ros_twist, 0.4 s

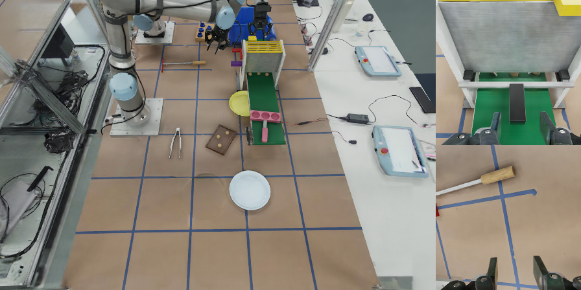R 404 -80 203, -39 2 -92, 91 -16 -38, 42. L 669 23 176, -1 -71 -70, -100 2 0, 46. Camera 427 -1124 998, 0 50 -87, 100 -1 -1

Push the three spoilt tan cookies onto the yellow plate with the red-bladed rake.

right_twist: {linear: {x: -0.017, y: 0.024, z: -0.021}, angular: {x: 0.10, y: 0.06, z: 0.23}}
right_gripper: {position: 0.042}
left_twist: {linear: {x: 0.000, y: 0.000, z: 0.000}, angular: {x: 0.00, y: 0.00, z: 0.00}}
left_gripper: {position: 0.046}
